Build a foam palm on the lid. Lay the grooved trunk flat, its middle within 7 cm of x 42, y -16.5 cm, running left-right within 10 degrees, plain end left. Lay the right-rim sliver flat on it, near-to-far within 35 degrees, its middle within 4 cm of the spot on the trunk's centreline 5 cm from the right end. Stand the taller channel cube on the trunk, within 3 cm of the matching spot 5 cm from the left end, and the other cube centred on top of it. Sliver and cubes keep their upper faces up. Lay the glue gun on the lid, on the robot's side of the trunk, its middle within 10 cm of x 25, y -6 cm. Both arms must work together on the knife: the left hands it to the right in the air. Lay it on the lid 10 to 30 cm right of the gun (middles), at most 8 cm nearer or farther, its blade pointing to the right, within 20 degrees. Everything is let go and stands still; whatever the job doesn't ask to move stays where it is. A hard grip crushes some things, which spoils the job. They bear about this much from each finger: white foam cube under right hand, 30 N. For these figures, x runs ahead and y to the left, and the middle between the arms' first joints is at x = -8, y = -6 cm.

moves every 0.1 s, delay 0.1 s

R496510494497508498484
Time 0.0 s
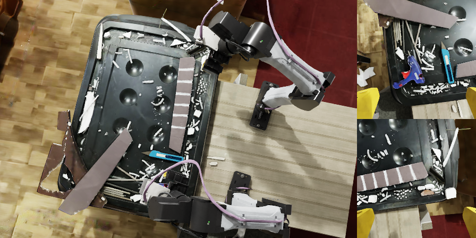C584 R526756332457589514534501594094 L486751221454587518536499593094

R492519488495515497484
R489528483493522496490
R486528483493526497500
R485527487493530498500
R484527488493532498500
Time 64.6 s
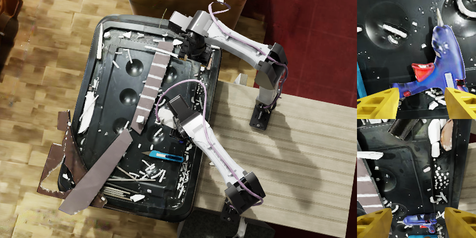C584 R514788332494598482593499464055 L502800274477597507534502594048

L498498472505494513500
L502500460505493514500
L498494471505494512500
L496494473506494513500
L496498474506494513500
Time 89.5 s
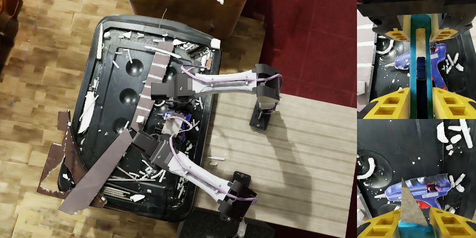C584 R501798290495598483593498463024 L495790273519582554594500466023

R499496499 L499507497
R499497499 L499508497
R500497499 L499508497497499499490
R499497499 L499508497497499499538
R499497499 L499508497497499499538
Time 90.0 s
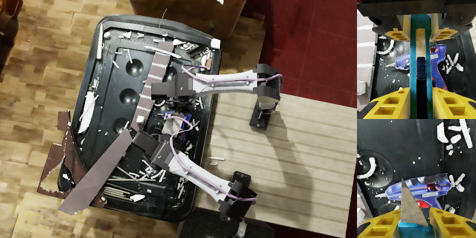C584 R501798291495598483593499463024 L495789273519582554594500467029

R499498499 L501507498498500498525
R498501499 L502506499
R497503499 L503505500
R497503499 L503505500
R497503499 L502505501
R497503499 L500495494
R497504499 L498485486
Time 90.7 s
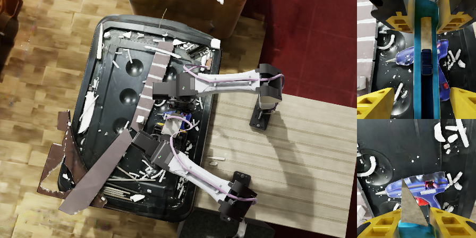C584 R501796290494598483593499463024 L494790272517584552595500468060

R499504509 L494478475
R501504520 L493477466
R502504524 L498483467501503498500
R505505535 L502487467501504497500
R508505540502498498490 L503488468502505497500
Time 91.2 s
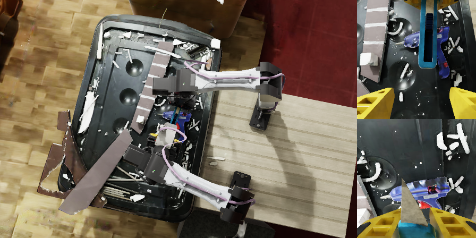C584 R501796295493598484592500462024 L489783261515585551596500472060

R510506540502497498490 L502487469503505498500
R511508542504496497490 L501488471504505500500
R511508544505495497490 L503491474505506501500
R511509544506495496490 L503492477506506502500
R510516543507494496490 L504492487506505502500
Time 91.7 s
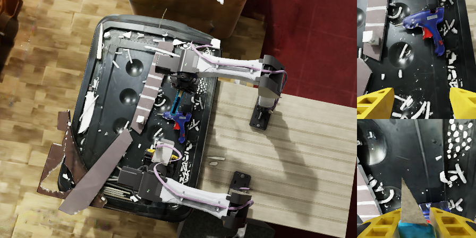C584 R504796311494599487592501461024 L486779248514585551596501471060

R509524542507494496490 L506492497506505501500
R507526534506494496490 L507492504505505500500
R505536525505495495490 L507493505505504500500
R502540515504495495490 L506493505505503500500
R500543511504496495490 L505494505505503499500
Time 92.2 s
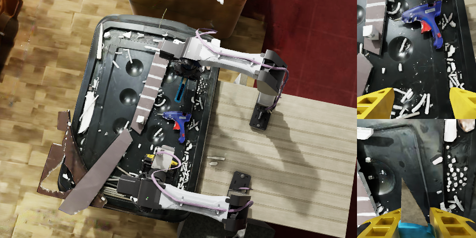C584 R508800323496600494593502463024 L486779244514585551595503470060

R499534510503497497490 L506494505505503499500
R498530509503498498490 L506494505505503499500
R498527508502498498490 L505494505505502499500
R499528507502498497490 L505494505505502499500
R500528506502498497490 L505494506505502499500
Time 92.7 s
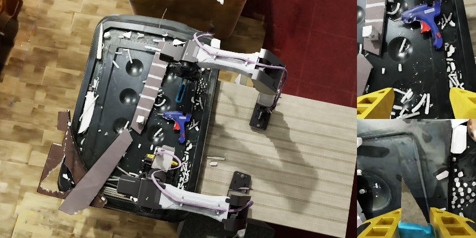C584 R508807324497600497593502464024 L486779244514585551595503469060

R500526505501498496490 L505494506505502499500
R501525504501498496490 L505494506505502499500
R500525504501498497490 L505494505505502499500
R502526503500498497490 L505494505505502499500
R502525502500498496490 L504495505504502499500
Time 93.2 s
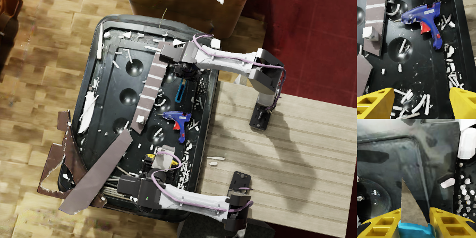C584 R508811325497600498593502464024 L486779245515584552595503469060

R501521503500498497490 L504495504504502500500
R501519503500498497490 L504496504504502500500
R502518502500498496490 L504496504504502500500
R503518502500498496490 L504496504503502500500
R503517502500498496490 L504496503503502500500
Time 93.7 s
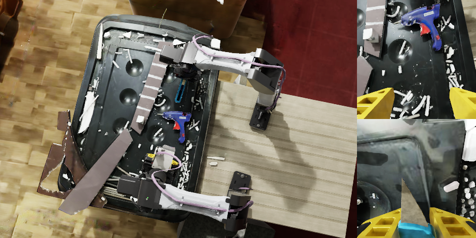C584 R507812325496600499593503464024 L487778245515584552595503469060

R503517502500498496490 L503496503503501499500
R503517502500498496490 L503496503503501499500
R504517502500498496490 L504496503503501499500
R503517502500498496490 L503497503503501500500
R503515501499498496490 L503497503503501500500
R502512502500499497490 L504497503503502500500
R502511502 L504497503503502499500
R502510502 L503497503503502499500
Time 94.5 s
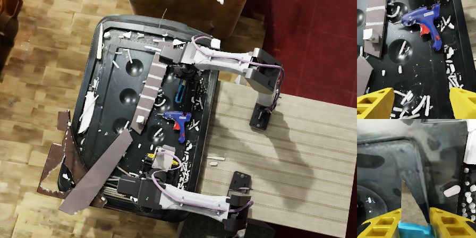C584 R508814325498600499594502465024 L487778245515584552595503468060

R502510501 L503497503503501499500
R502510501 L503497504503501499500
R502510501 L503497504503501499500
R502510501 L503497503503501499500
R502510501 L503497503503501500500
R502509501 L503497503503501499500
R502506501 L503497503503501499500
R501503501 L503497503503501499500
L503497504503501499500
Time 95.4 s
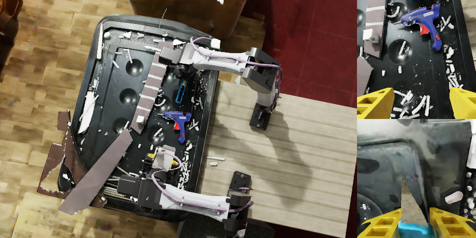C584 R508816326500600499594500465024 L487778245515584552595503468060

L503497503503501499500
L503498503
L503498502
L503498502
R501501501500499500514 L503498502
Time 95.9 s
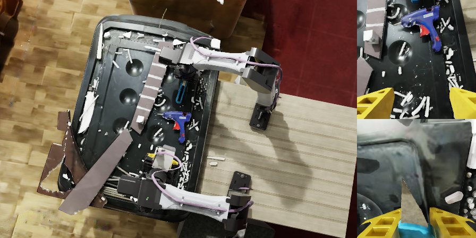C584 R508816326500600499594500465024 L487778245515583553595503468060

R501501501500500500511 L503498502
R501501501500500500507 L503498502
R503501500 L502498502
R503501500 L502499501
R503501500
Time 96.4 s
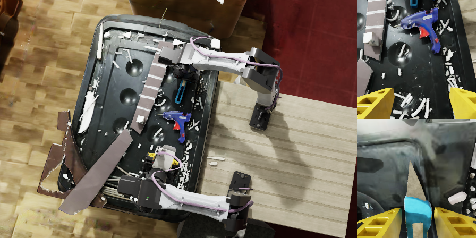C584 R508816326499600499594501466034 L487778246516583554595503468060

R503494500499500499509
R503486500499500499509
R504472501499500499505
R504458502
R505447503
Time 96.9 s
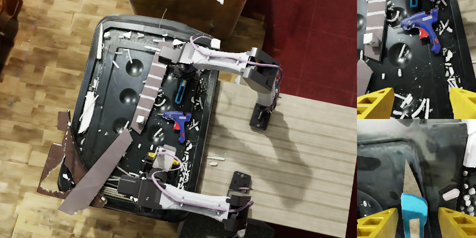C584 R508814326501600498594499466043 L487777246516582554595503468060

R510441503
R514441502
R516444503
R515461501
R514476500
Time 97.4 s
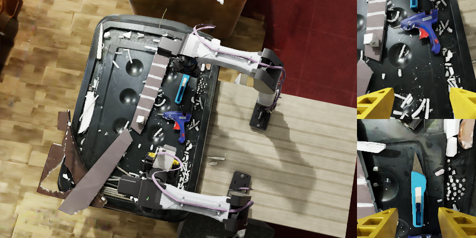C584 R508797327499600499594501467043 L488777246516582554595503467060

R511486499
R508488500
R505488501
R504488501
R504488501
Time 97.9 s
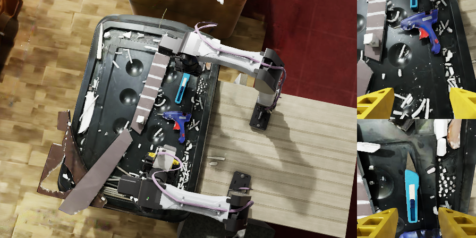C584 R510795327502600498595497467043 L488777246516582554595503467060

R503487501
R503488501
R503487501
R503488502
R503488502
R503488502
R503488501
R503488501
R502488501
R501489501
R501490501
R501490501
R501490501
R501490501
R501490501
R500490501
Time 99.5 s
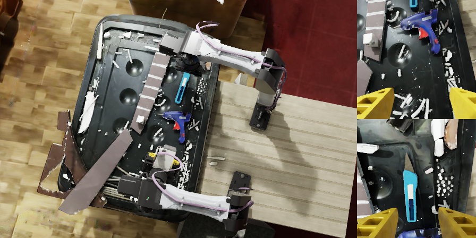C584 R511794327502600498594498467043 L488777246516582554595503467060

R499493500
R499497499
hold
hold
hold
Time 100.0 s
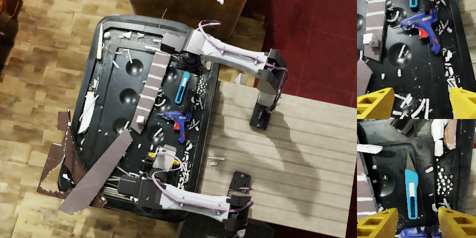C584 R511792327500600499594500467043 L488777246516582554595503467060

hold
hold
hold
hold
hold
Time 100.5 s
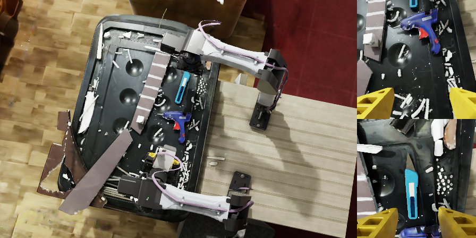C584 R511792327500600498594500467043 L488777246516582554595503467060

hold
hold
hold
hold
hold
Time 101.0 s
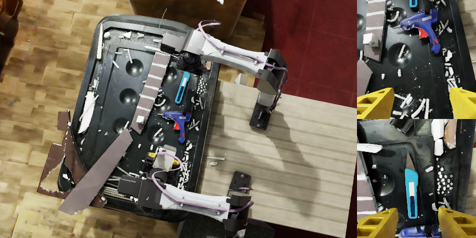C584 R511792327500600498594500467043 L488777246516582554595503467060

done
